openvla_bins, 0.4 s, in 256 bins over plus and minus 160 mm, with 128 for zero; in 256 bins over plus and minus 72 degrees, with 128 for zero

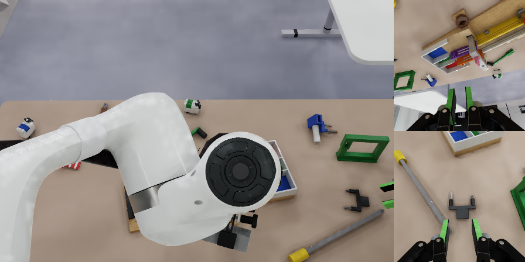R 442 150 879, -70 35 62, 16 -77 61, 39. L 85 76 718, 11 10 99, -98 -17 13, 20. Camera 836, 0 -62 -79

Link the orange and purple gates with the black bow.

123 130 134 128 128 128 116 128 128 128 128 128 128 58
